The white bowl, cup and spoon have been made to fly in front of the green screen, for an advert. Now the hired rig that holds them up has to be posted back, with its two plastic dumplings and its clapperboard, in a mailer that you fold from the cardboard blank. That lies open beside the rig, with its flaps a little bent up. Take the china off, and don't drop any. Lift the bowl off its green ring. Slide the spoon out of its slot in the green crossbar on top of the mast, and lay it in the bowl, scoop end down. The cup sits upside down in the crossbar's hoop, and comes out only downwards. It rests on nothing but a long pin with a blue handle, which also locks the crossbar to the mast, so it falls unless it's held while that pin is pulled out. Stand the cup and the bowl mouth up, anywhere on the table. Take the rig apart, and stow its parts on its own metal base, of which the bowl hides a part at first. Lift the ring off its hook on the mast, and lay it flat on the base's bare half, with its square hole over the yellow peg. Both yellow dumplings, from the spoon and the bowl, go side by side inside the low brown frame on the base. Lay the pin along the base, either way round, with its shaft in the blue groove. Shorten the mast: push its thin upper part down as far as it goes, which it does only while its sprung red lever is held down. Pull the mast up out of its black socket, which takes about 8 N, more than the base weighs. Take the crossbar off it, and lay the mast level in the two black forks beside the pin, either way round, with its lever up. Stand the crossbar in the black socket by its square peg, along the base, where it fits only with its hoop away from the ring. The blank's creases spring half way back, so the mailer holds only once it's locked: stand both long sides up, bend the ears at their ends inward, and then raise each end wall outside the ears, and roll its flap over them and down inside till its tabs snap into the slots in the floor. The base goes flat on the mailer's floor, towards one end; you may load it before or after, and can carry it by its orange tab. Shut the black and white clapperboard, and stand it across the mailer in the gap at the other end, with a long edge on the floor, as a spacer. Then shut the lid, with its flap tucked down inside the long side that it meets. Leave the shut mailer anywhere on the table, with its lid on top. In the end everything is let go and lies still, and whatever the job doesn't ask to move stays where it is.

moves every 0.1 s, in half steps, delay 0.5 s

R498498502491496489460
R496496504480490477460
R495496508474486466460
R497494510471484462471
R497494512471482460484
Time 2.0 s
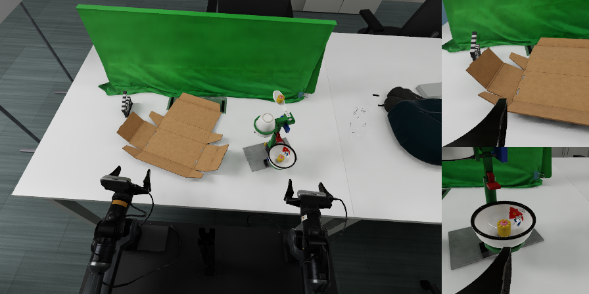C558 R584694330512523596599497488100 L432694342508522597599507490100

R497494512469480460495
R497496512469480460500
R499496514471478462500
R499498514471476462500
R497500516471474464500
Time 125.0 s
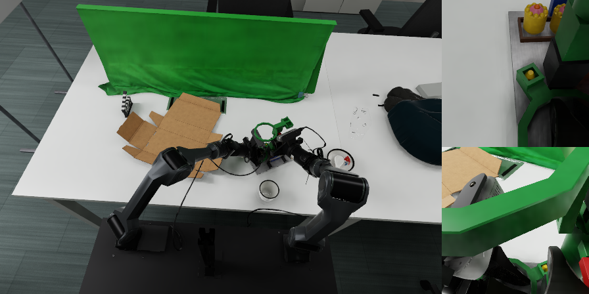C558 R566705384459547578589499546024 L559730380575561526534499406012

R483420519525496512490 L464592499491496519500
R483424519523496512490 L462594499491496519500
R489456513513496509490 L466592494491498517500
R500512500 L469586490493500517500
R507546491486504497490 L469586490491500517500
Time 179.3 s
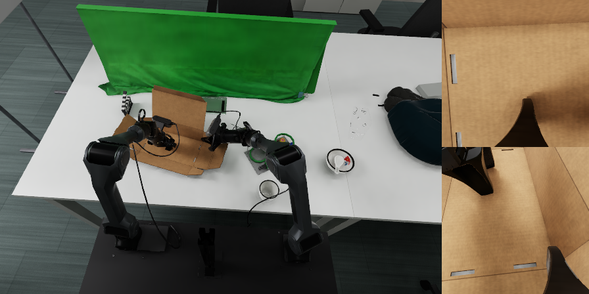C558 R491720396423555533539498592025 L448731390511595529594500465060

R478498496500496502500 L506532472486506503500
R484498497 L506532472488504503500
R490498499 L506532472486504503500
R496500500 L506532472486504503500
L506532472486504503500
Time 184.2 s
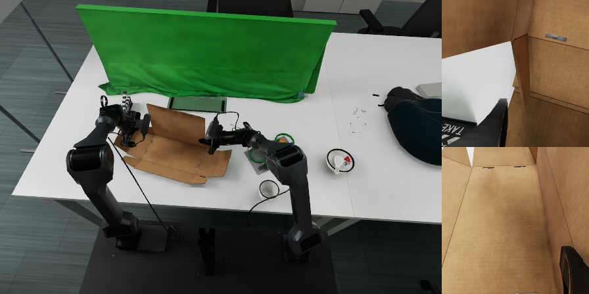C558 R487717389418551525529500596003 L418715395504596528488529405099

L506496502
L506496500
L506496500
L506496500
L504496500
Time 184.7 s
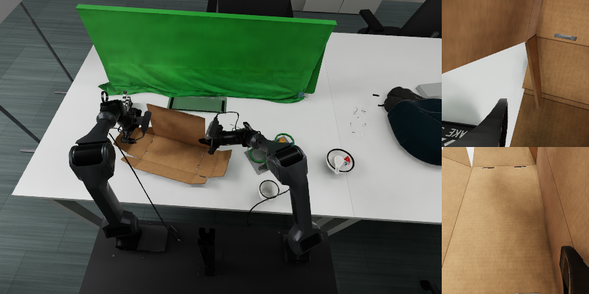C558 R487717389418551525529500596003 L419715398505596526485527405099

hold
hold
hold
hold
L502520498
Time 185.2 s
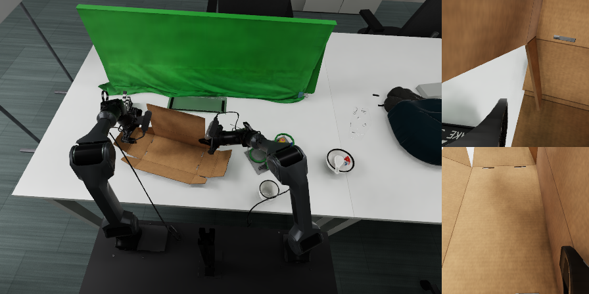C558 R487717389418551525529500596003 L419714398505597525485526405099

L504540494
L505558490
L505564490500498500500
L504544494
L502524498
L505510482502492498500
L509508461502486498500
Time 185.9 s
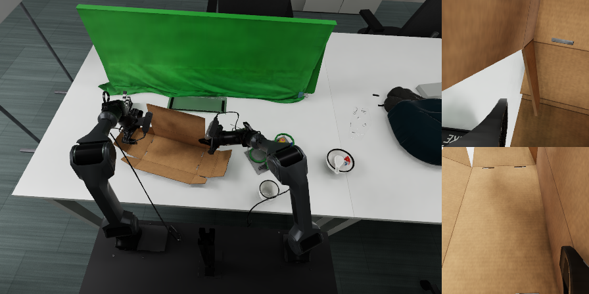C558 R487717389418551525529500596003 L420718397505597524484525404099

L516504447502484498500
L520496446504486500500
L522496446502492500500
L524496446
L515496463
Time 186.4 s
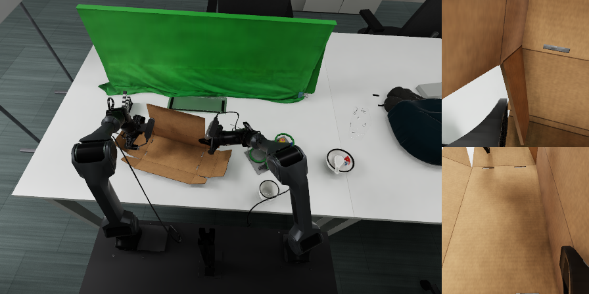C558 R487717389418551525529500596003 L421725393504597523486524404099

L508498477
L501498490
L500498494
L495468486502490502500
L490438475502480502500
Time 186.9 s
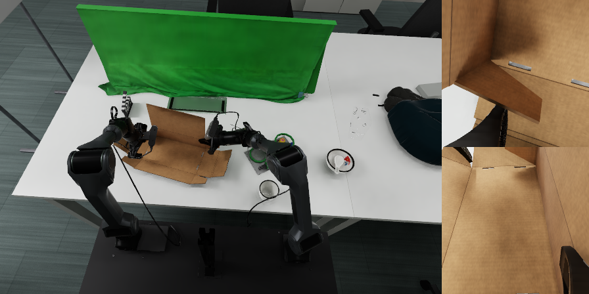C558 R487717389418551525529500596003 L425724384504597524492524403099

L483438451502476500500
L479452433500474500500
L476480419498476500500
L472498412498476500500
L477504433498482500500
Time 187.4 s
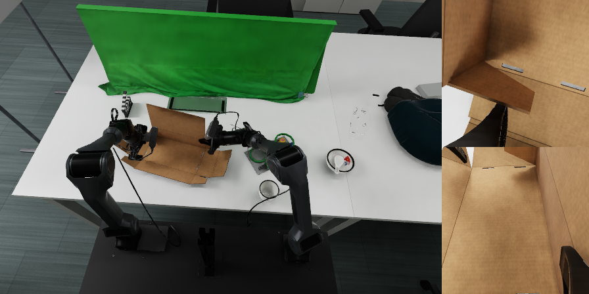C558 R487717389418551525529500596003 L425720382502597526496526404099

L483522455500488500500
L486538471502490500500
L489558483502492500500
L492566495504494500500
L494548502
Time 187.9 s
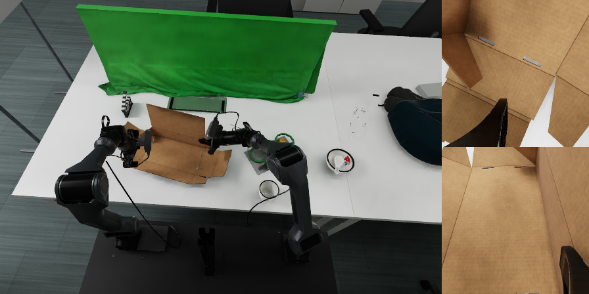C558 R487717389418551525529500596003 L422715367498597525509525404099

L494528502
L502510524
L509506541
L509492545
L509478539
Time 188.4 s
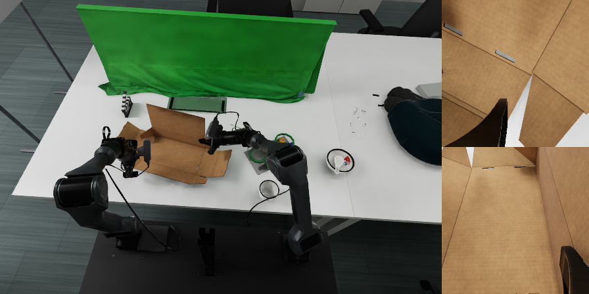C558 R487717389418551525529500596003 L421724363498597525512525404099

L506472530
L508468532
L506478528
L503488520
L488504501
